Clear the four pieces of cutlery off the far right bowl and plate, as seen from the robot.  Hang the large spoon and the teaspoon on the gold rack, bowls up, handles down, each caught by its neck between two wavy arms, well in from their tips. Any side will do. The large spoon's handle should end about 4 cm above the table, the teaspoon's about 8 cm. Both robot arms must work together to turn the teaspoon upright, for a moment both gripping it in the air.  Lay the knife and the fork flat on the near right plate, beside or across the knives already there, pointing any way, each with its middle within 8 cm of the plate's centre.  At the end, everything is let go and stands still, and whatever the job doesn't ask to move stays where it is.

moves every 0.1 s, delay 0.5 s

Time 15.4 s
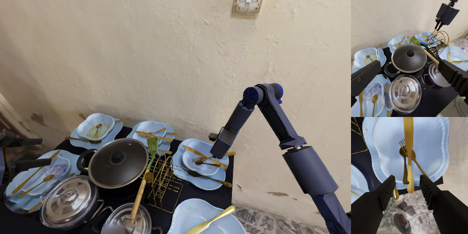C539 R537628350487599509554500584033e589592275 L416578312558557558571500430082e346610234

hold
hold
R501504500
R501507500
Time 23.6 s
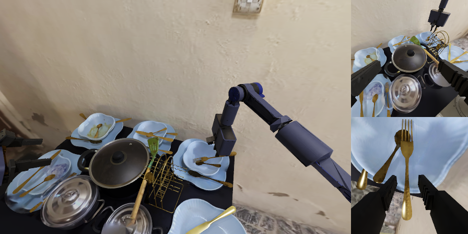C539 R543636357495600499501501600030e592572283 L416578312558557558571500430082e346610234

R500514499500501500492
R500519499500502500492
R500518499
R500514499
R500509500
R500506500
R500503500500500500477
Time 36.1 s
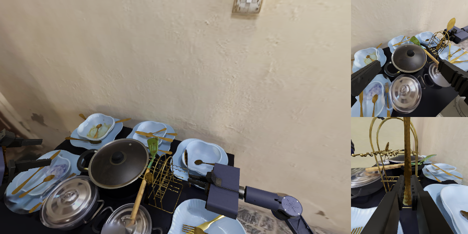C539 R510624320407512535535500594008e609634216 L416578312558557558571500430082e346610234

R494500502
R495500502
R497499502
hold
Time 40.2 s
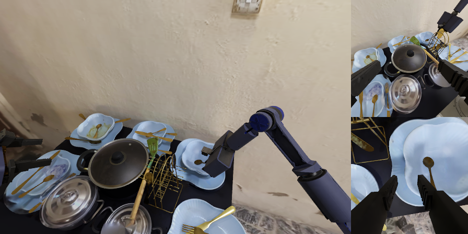C539 R529633339474596512548503587028e602597270 L416578312558557558571500430082e346610234

R510509507
R505504504
hold
hold
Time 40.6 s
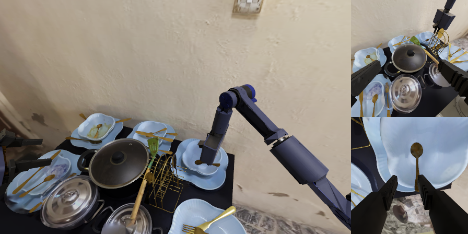C539 R535636346500600500551500586028e590582280 L416578312558557558571500430082e346610234

hold
R500504500
R500507501500499500500
R499513502500498500495
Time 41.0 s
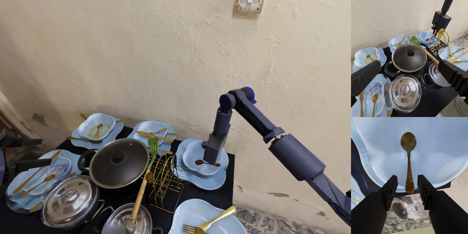C539 R538637347500600500551500586028e590581280 L416578312558557558571500430082e346610234

R499519503500498500495
R500517502
R500514500
R500509500
R500506500
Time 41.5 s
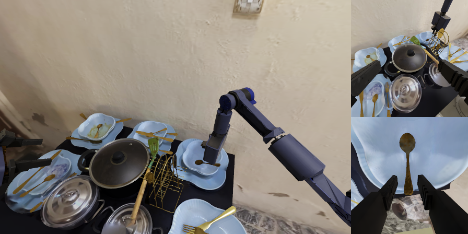C539 R538640349500600500550500587025e590581280 L416578312558557558571500430082e346610234

R500503500500500500495
R500500500500500500495
R500500500500500500491
R501500500500500500491
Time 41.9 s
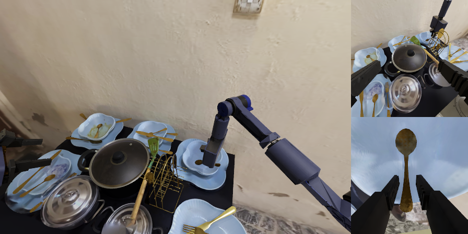C539 R537646349500600500549500587023e589582279 L416578312558557558571500430082e346610234

R501500500500500500494
R500500500500500500495
R500500499500500500495
R500500499500500500495
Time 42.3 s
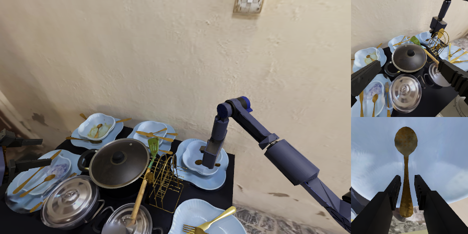C539 R537647349500600500549500587014e588583279 L416578312558557558571500430082e346610234

R500500500500500500495
R500500500500500500495
R501496500500500500506
R501492500
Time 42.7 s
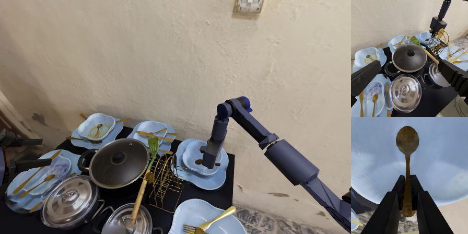C539 R537647349500600500549500587007e588583279 L416578312558557558571500430082e346610234

R501483499
R502475498501500502500
R504472495504500507500
R507471491506500511500
R508480492505500509500
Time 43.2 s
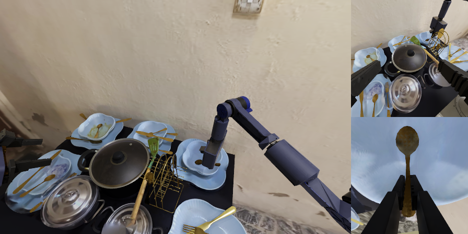C539 R537646348500600500549500587007e590583279 L416578312558557558571500430082e346610234

R506488495503500506500
R503495497
R501499500
hold
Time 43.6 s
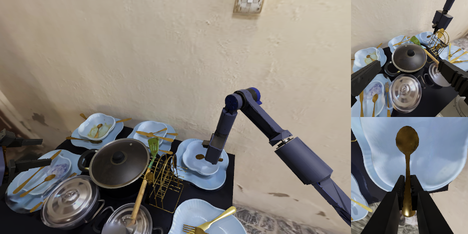C539 R538633346490599505548500588007e596585278 L416578312558557558571500430082e346610235

hold
hold
hold
R499498498501500502500 L509500502499499499500
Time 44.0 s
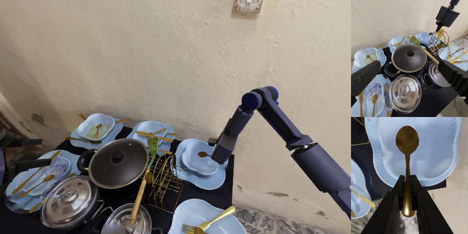C539 R540630345485599508548500588007e603589276 L416578312558557558571500430082e346610235

R498495497503500504500 L517500503497499498500
R496491494505500509500 L533501505494498496491
R494488491506499513500 L548502507492496494491
R493485488507499516500 L556501508491497493490
R492483487509499518500 L559501509491497493493
R493483487509499518500 L560501509491496493490
R493483487509499518500 L560501508490496493493
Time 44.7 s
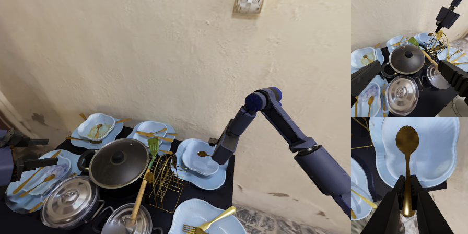C539 R538627344477597512547500588007e606593274 L424579313558558557573493432077e351610240

R492482487509499519500 L559501508490497493491
R492482486509498519500 L559501509490497492493
R492482486509498518500 L560501509490496492490
R492483486508499518500 L560501508490496493493
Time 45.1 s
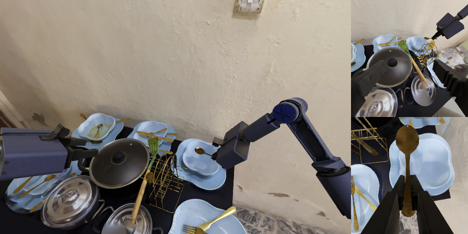C539 R533619338449583525546501589007e616605262 L452580318562560551576473441061e370610253

R491482487508499518500 L560501507490496493491
R491482487509499519500 L560501508491496492493
R492484487508499517500e490522466 L556501507491496493491
R494487488506499515500 L553501506491497494493
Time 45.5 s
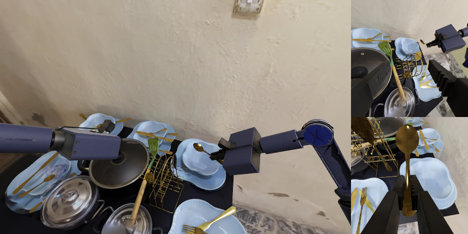C539 R530611333430564532543501590007e620615251 L475581321565560546575457450049e387609260

R495490492504499510500 L538499504494498495495
R497495495502500506500 L523499503496499497500
R499497498501500503500 L511500502
R499500500
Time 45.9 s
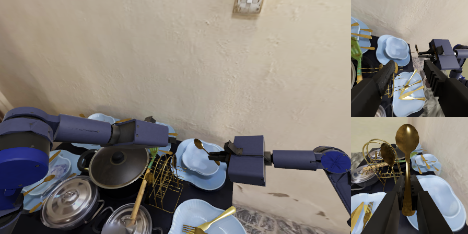C539 R526603327415538538541500591007e620624237 L500582325569560541573442463036e406607262

hold
hold
hold
hold
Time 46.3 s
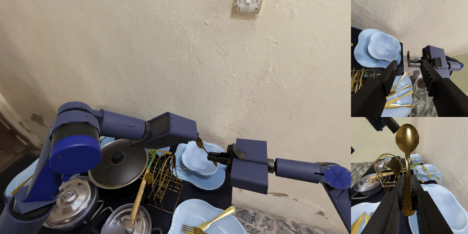C539 R524600325412526538540501592007e617628230 L512583326571559538571436469032e415605263

L501502501
L503505502
L507510505500500500495
L510513507500500500495
L512512506500500500492
L512511506500500500494
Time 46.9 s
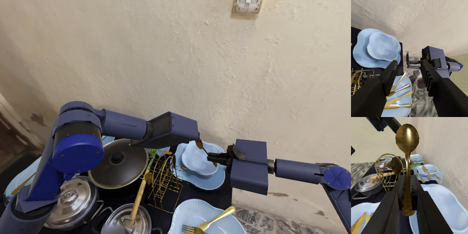C539 R524600325411526538540501592007e617629230 L512582327571559539570436469032e416605263

L509508505
L505505503
L502502501500500500495
L501500500500500500495
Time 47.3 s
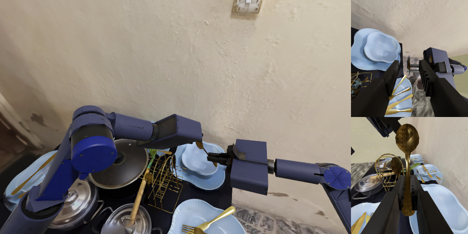C539 R524600325411526538540501592007e617629230 L516587329571559539570436469023e417606262

L500500500500500500491
L500500500500500500492
L500500500500500500494
L499500500500500500495
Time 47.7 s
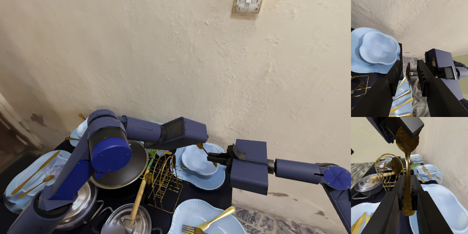C539 R524600325411526538540501592007e617629230 L518589331571559539570436469019e418606261

L499500500500500500495
hold
hold
hold
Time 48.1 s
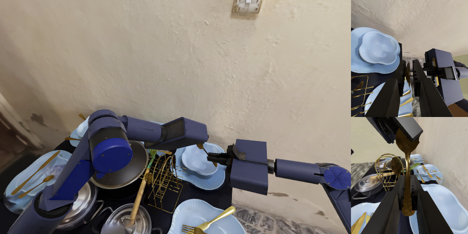C539 R524600325411526538540501592007e617629230 L519589331571559539570436469006e419606261

L500500500501500500506
hold
hold
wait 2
R500499500501500501500 L501499500501500503500
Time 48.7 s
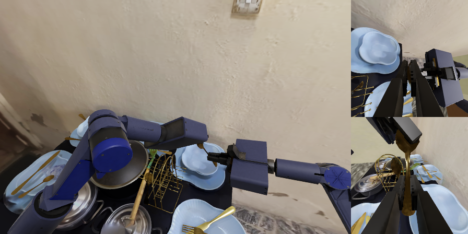C539 R524600325411526539540500592007e617629230 L519589331571559539570436469004e419606261

L502498499502500506500
R500500500501500504500 L504495498505500511500
R500500500503500506500 L506494497507500516500
R500499500503500507500 L508494496509500519500
R500499500503500507500 L510494496510500520500
R500499500502500506500 L510494496509500519500
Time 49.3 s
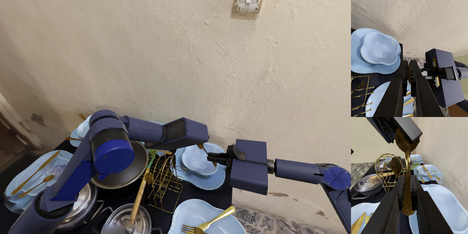C539 R524600325411525538540501592007e616629229 L519589331568561540573439468004e420603263

R500499500502500506500 L509495497508500518500
R500500500502500504500 L506497498506500512500
R500500500501500503500 L504497498504500507500
L502499499501500504528e499489506
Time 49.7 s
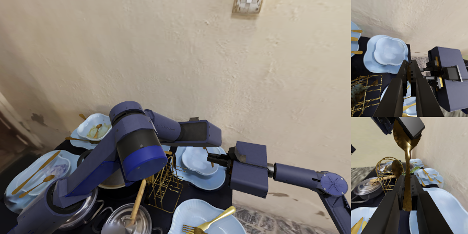C539 R524600325409515539540500592007e614631224 L522587329550572549586466462004e426594268

L501500499500501501529e495492507
L499499501500500500517
hold
hold
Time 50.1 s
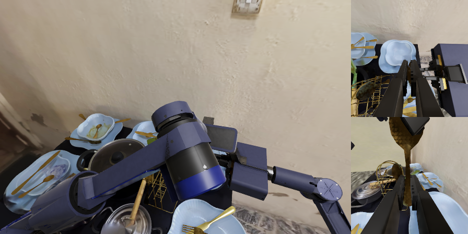C539 R524600325408508539539500592007e612633221 L525586328535576555591488460009e432585271

hold
hold
L499495496
L497490493
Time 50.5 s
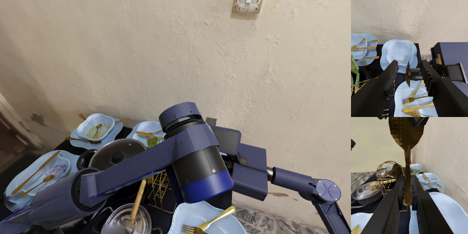C539 R524600325408507539539500592007e611633221 L525586328534576555591489459031e432583272

R497505495 L491481488
R493510489 L486474484501501500500
R487521478500499500500 L472479488503502501512
R481530469500498500500 L458486494503503501512
R479535465499497500500 L451490497503503502516
R478536463 L449493498504503502512
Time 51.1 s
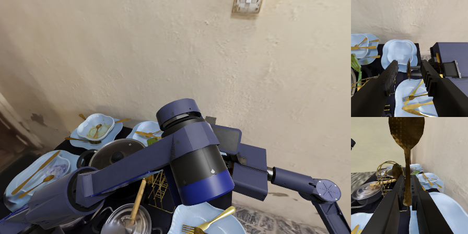C539 R524600325409507540540500592007e611634218 L523582325534576555591489460031e431582273

R478532467499498500500 L449494499504503502517
R478529472 L449494498504503502513
R478515490 L452494498504503502515
R479504505 L454494499504503502510
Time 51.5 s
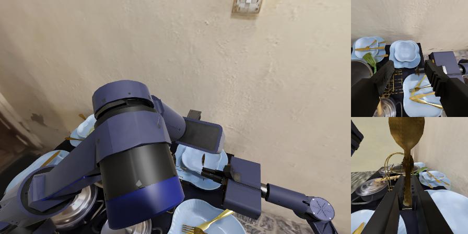C539 R517612313407507537537500593007e608636207 L507574321535574557589492455051e422583275

R486499509 L467496499502502501507
R490499505 L480498499e489506497
R495499502 L491499500e497505497
hold
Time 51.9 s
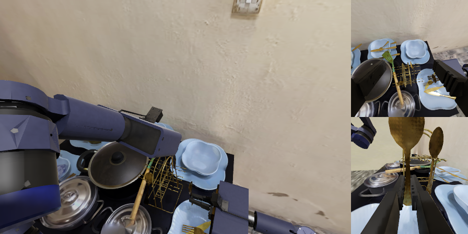C539 R507624301407508535535501594007e604637197 L486571320536571560587498450074e408587276

hold
hold
R498500501
R495500502
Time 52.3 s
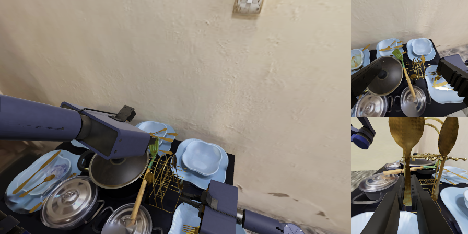C539 R503622304407507535535500594007e600637199 L476570319536571560586500449080e400589276

R493500503
R492501504
R491500504
R492499503
R494499502
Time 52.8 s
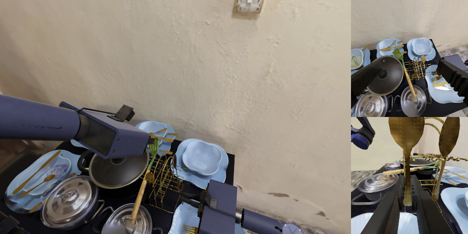C539 R502622305407507535535500594007e599637199 L476570319536571560586500449080e400590276

R495500502
R497500501
hold
hold
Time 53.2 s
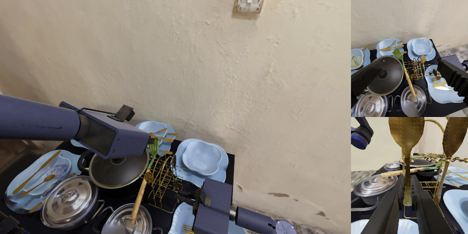C539 R498622306407507535535500593007e597637201 L476570319536571560586500449080e400590276

hold
R495501502
R491502504
R488504505
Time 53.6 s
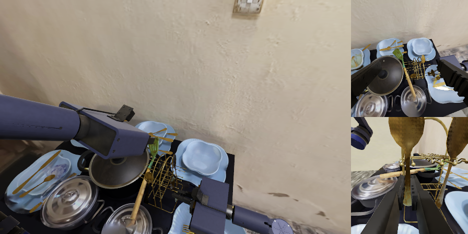C539 R497622307407507535535501593007e595637202 L476570319536571560586500449080e400590276

R486506506
R492506503
R498506501
R500504500500499500517
R500501500500499500517
R500500500500500500508
